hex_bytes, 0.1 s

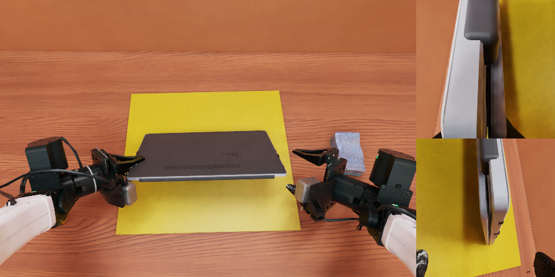R 184 633 257, -71 42 56, 6 -76 65, 79. L -158 643 278, 79 38 49, 2 78 -63, 16. Camera 753, -1 88 47, 100 1 0

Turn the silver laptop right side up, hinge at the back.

7F181989784F85081C45E7F77FB8037EF7F77E6FFF
